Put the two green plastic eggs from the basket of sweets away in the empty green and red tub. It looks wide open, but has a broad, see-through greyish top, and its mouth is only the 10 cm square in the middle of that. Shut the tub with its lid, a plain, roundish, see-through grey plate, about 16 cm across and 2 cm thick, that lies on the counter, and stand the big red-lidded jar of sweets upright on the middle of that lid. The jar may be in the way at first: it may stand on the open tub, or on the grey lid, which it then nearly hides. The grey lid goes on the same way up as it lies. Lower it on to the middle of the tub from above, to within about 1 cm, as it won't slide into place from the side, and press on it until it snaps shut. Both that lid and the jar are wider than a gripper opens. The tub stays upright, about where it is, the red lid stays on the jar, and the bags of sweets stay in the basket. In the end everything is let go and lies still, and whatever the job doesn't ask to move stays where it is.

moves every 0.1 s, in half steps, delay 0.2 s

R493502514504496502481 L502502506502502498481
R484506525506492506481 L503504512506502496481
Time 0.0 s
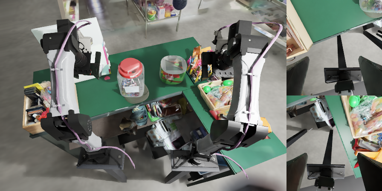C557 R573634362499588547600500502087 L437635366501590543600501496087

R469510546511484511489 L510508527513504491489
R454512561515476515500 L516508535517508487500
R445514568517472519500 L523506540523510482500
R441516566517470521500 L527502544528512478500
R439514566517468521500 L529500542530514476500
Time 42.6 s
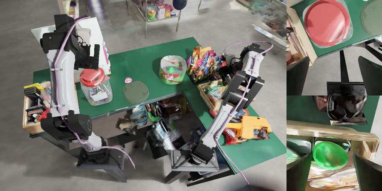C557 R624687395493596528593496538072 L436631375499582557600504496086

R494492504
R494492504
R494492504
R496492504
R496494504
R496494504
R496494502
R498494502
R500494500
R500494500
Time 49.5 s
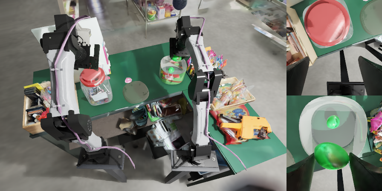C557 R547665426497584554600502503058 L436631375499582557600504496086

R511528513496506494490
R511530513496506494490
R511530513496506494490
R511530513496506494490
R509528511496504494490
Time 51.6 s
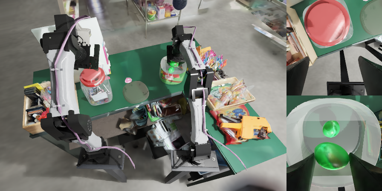C557 R547683431502589546600498499058 L436631375499582557600504496086

R500538496492500503490
R500532496494500504490
R500526496494500504490
R501530490492500503490
R501536490490500503490
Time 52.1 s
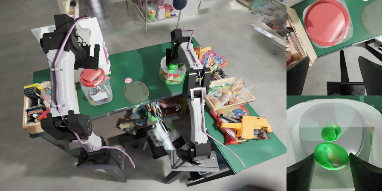C557 R547689431503590544600498499058 L436631375499582557600504496086

R503536490490500503490
R501536490490500503490
R501528490492500503490
R501518492494500504490
R501512492496500504490
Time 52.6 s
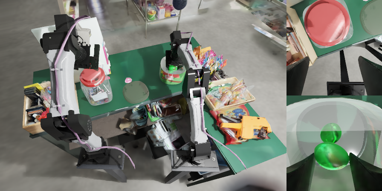C557 R547693431503591541600497499058 L436631375499582557600504496086

R503512492496500504490
R501514492494500504490
R501514490494500504490
R501514490494500504490
R501510492
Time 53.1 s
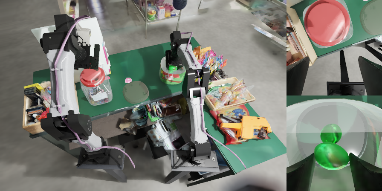C557 R547693431503591541600497499058 L436631375499582557600504496086

R501510492
R501510492
R502508494
R502506496
hold
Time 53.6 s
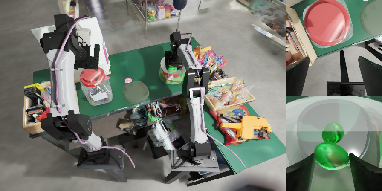C557 R546694430501592540600499500058 L436631375499582557600504496086

hold
hold
hold
R502502500500500500514
R502502500500500500508
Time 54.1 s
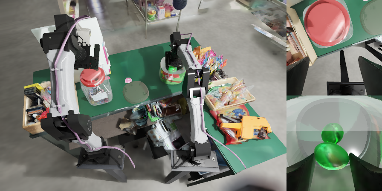C557 R546695430501592539600499500058 L436631375499582557600504496086

R500500500500500500507
hold
hold
hold
R498480500504500500500
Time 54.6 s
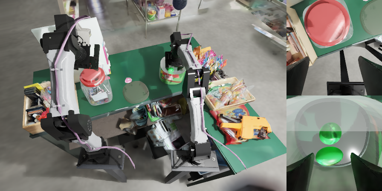C557 R546695430501592539600499499063 L436631375499582557600504496086

R498462500508500501500
R498432498512500499500
R498404494516500499500
R498380494522500500500
R498354496528500500500
R498340494530500498500
R499342490530500498500
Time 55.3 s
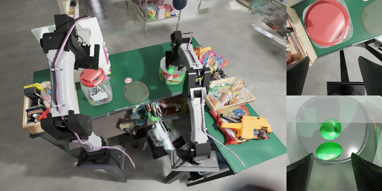C557 R547691428501592539600499499065 L436631375499582557600504496086

R493344489530496496500
R485342483529490492500
R479340481529488488500
R466358470534476478500
R459378459536468470500
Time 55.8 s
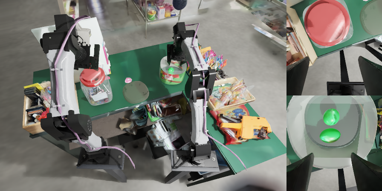C557 R546674424501590543600499500065 L436631375499582557600504496086

R462412437532464466500
R469442428527464464500
R477474426523468463500
R479488432521470463500
R476494436518472465500
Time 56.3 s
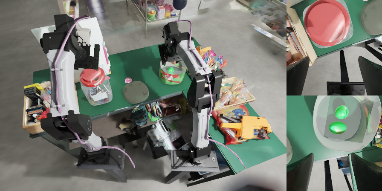C557 R536665414502583556597485519065 L436631375499582557600504496086

R474494442520474467500
R472492446522476467500
R470492448522478469500
R470492448522478469500 L514506501498496498500
R469494450524478472500 L530514504494492496500
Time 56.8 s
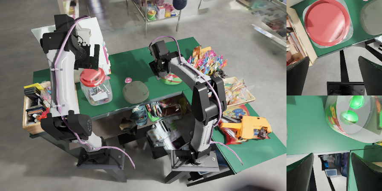C557 R528675401505580560587467536065 L436631375499582557600504496086

R469492450524480472500 L552526508490484493500
R469492452524480472500 L566536509487478491500
R467490452526480472500 L569548513485472491500
R467490452526480472500 L565554517484466493500
R467488450528480472500 L561556522486464495500
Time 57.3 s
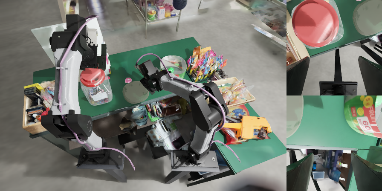C557 R519685389507575566573451547065 L445633376499584554600501500086

R465488451528480474500 L558556526490464497500
R467486450530480474500 L554558530494464500500
R467486450532480476500 L550560532496464500500
R469488450534478474500 L546562535496466502500
R469492450534478472500 L544564535496468502500
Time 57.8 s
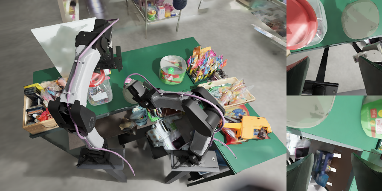C557 R510693376506567574555436553065 L459643381494588548599498515086

R471496450536476468500 L542568537498470504500
R473506450536474466500 L540568537500470504500
R481514455537474460500 L535572539500472504500
R487516457537474458500 L529574538500472504500
R492512465539476457500 L525578538500474506500
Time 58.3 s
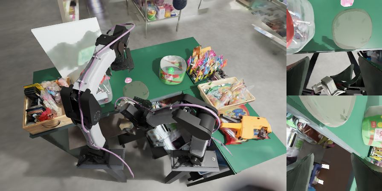C557 R500698364496552586536421549065 L469654389487588546595498530086

R496510470539478453500 L524578536502476506500
R503506480537482452500 L522580536502478506500
R509502487533486452500 L518582533500478506500
R515494493527492458500 L512584531500480506500
R512488497520496465500 L508582527500482506500
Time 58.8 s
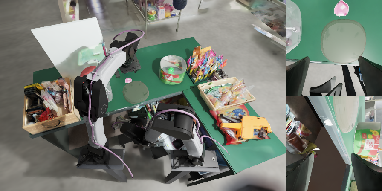C557 R495706358487533593513407535065 L475668398481587545591498542086

R508482497516500477500 L505564516500486506500
R502480496511500485500 L501554512500488506500
R500480496509502493500 L501548510500490506500
R500480496508502497500 L501548508499490508500
R500480496508504499500 L500546506497492508500
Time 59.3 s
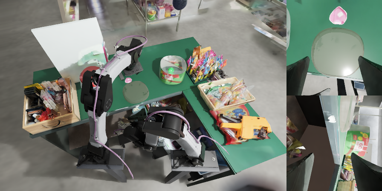C557 R497707357487528595496404528065 L477679404477586545587497550086

R500482496508504499500 L500542504498494506500
R500484498506504498500 L500532502498494506500
R498488500 L498532500498494506500
R496490500 L500532502498494506500
R494494502 L500532502500494506500
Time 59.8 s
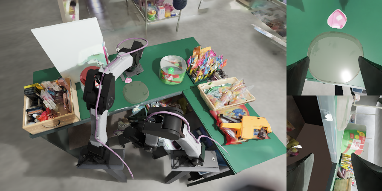C557 R497706357489525596494403525065 L477684406475586544585498552086

R494494502 L500532504500496506500
R494496502 L498528500500496506500
R494496502 L498526496498496506500
R494496502 L496524494496496506500
R494496502 L498522494496498506500
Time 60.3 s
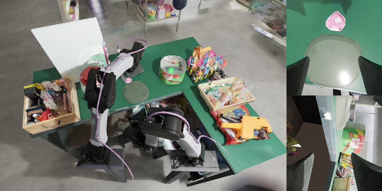C557 R498705357489525596494403524065 L478686408474586545584497554086

R496496502 L498520494498498506500
R498498502 L498518494498498506500
R498498500 L498516494498498506500
L500510496
L498506498
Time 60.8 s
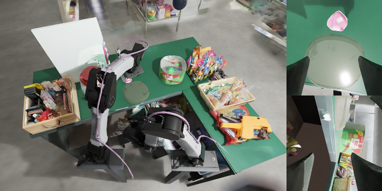C557 R497705357489525596494403524065 L477688407473586544584499555086

hold
hold
hold
hold
hold
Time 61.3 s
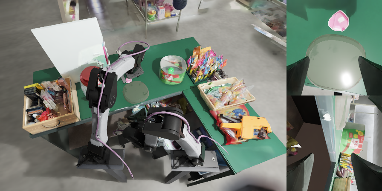C557 R497705357489525596494403524065 L477689407471586543584500555086

L495506512
L488514523500502500500
L481526543500506500500
L474530556500508500500
L470536558502510498500
L476538558502510496500
L494538532500510496500
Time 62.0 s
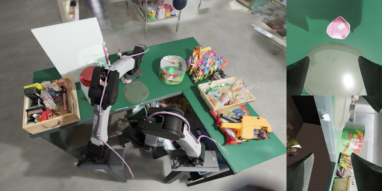C557 R497705357489525596495403524065 L475696411470586542584502554086

L505544508500510496500
L519526485500508496500
L523514459496506498500
L529496458498504496500
L537488452500506496500
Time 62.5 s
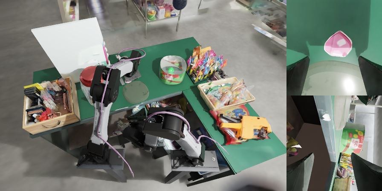C557 R497705357489525596495403524065 L473706415471585544585502553086

L539488451498506494500
L535490454498504494500
L528490466498504494500
L524488470500502494500
L524488472498504494500
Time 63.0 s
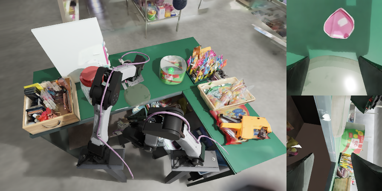C557 R497705357489525596495403524065 L477706407471585544585502552086

L524488472498504494500
L522488473498504494500
L522488473498504494500
L522488473498504494500
L520488473498504494500
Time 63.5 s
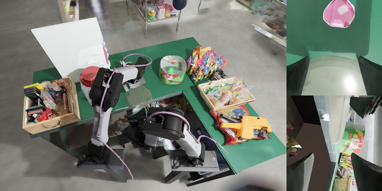C557 R497705357489525596495403524065 L479706404470585544585502553086

L518488477498504494500
L515488483498504494500
L513488487498504494500
L513488489498506494500
L511488489498506494500
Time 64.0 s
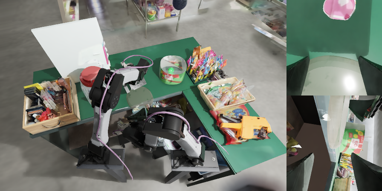C557 R497705357489525596495403524065 L481707402470585544585502553086

L511488493498504496500
L510488495498504496500
L510488499500504496500
L508488501
L504488504
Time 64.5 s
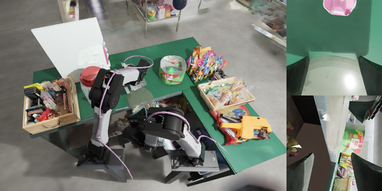C557 R497705357489525596495403524065 L482707400471585543585502552086

L500490506
L498490506
L498492506
L498492506
L496496506
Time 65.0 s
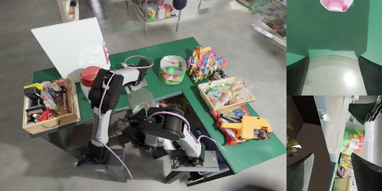C557 R497705357489525596495403524065 L483706399474586543586501551086

L498498506
L498498504
L498498506
L498498504
L498498504
L498498504
L498498504
L498498504
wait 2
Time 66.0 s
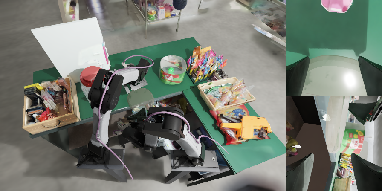C557 R497705357489525596495403524065 L482705400473586544586501551086

hold
R500500506 L499486512
R497502510504500500500 L498472522
R497502520 L502444528
R500510526506500494500 L500428530
R508520527505500488500 L496436526
R514526531503502484500 L516442533501508486500
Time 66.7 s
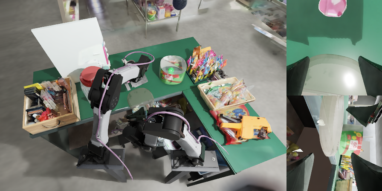C557 R494703358486521597501402521065 L483699402473585544586501550086

R512524535501500484500 L534448536500518476500
R510522529501500486500 L532468526498518478500
R510522529499500486500 L543480523498524474500
R508524531499500486500 L551488524496530470500
R506522534499500488500 L560478536501536462500
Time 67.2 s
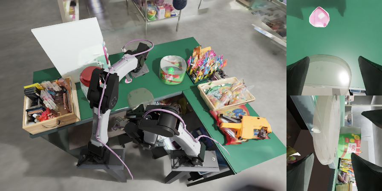C557 R494703363486518597502402518065 L486686409482585549589492546086

R506524532497500488500 L563474540503540460500
R508524525497500488500 L564480534503542462500
R509524521497500488500 L568484531502546464500
R511526513497500488500 L564486528504548466500
R513526511497502488500 L560490526504548468500
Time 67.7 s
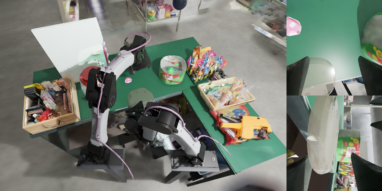C557 R493702368486517598501402517065 L496677417510582556592470527086

R514526507497502488500 L557494522506548470500
R514526507497502488500 L557490522508550470500
R516528507497502488500 L553486518510550473500
R516528507497502488500 L547482515514550475500
R514522505497502490500 L543482513514550475500
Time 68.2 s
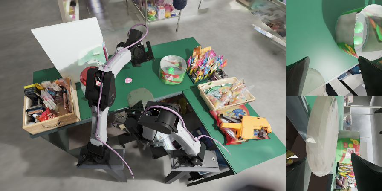C557 R492703368486517597500402518065 L504668423539571559588452499086

R508510503 L541482513516550477500
R502504502 L537482511518550477500
L534484504517550479500
L526498498511538485500
L522500498511536487500
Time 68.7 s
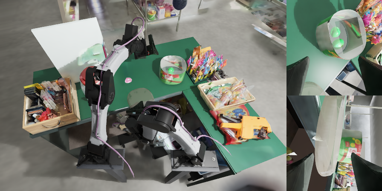C557 R494705369488519597496402519065 L510658428562554557577444469086

L520504497509534489500
L516504501509534489500
L514510501507526490500
L512514501505524492500
L512514499503524492500
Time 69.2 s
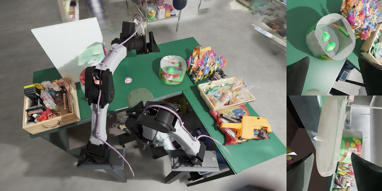C557 R494706369488519597495402519065 L513652428575543551566444450086

L512514501503524492500
L508514503503522492500
L508516503503520492500
L508516503503520492500
L508522503500516494500
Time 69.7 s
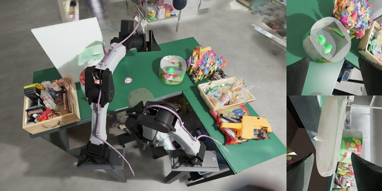C557 R494706369488519597495402519065 L514648428580537547559445441086

L506526502496514496500
L506530502494512498500
L504532502494510498500
L504534502492510497500
L502534502492508497500
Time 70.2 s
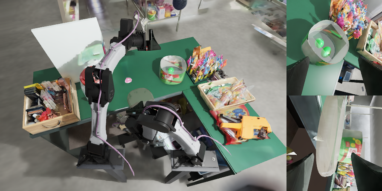C557 R494706369488519597495402519065 L515647428583533545556447437086

L502530502494506498500
L502518498496504498500
L502506498
L500504498
L500506498
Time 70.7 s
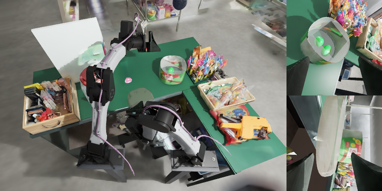C557 R494706369488519597495402519065 L515650429585533541553444436086

L498506500
L498508500
L498508500
L498508500
L500506500
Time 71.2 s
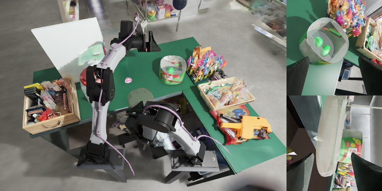C557 R494706369488519597495402519065 L515650429585533541552444436086

L500506500
hold
hold
hold
hold
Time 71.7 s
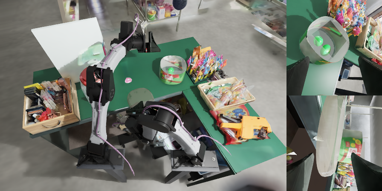C557 R494706369488519597495402519065 L515651428585533541553444436086

R500500500500500502460
R500498500500500502460
R500498500500500502460
R500500500500500500474
R500500500500500500477
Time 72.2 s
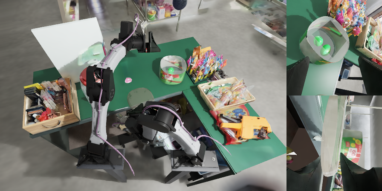C557 R494706369488520597495402519025 L515651428585533541553444436086

R500500500500500500477
R500500498500500500477
R500484500
R500468500
R500430500
R500398500
R507370509504500506478
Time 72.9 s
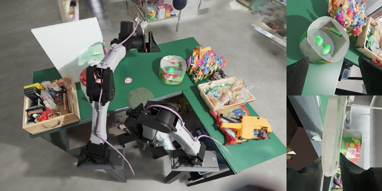C557 R494704369488521597493402520023 L515651428585533541553444436086

R517364515503502508481
R538378529503504508481
R549396539503504508481
R555420542504504506490
R556434538
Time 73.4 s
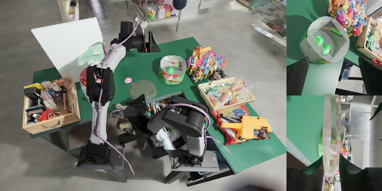C557 R497683373491522597495402521020 L515651429585533541553444436086

R556444532504500500490
R560450530502500498490
R562456530502502496490
R564456532504502496490
R560460536504502496490
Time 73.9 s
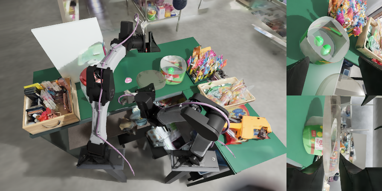C557 R510672383496521598500402521020 L515651429585533541553444436086

R559464540504502496490
R553468546506504496490
R546466553508504497490
R538466561510506497490
R533470568512506497490
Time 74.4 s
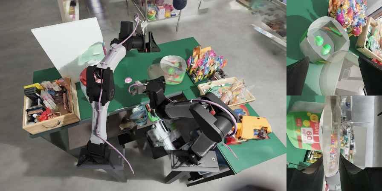C557 R526667393504520598501402520020 L515651429585533541553444436086

R529482572510506495490
R531490572508506495490
R529494570508506495490
R526494566508506495490
R515492549508504495490
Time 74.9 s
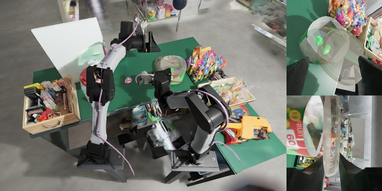C557 R534667406512515598502401515020 L515651429585533541553444436086

R511494541506502494490
R510492535506502496490
R510492533506502496490
R508492529508502497490
R504490524506500496490
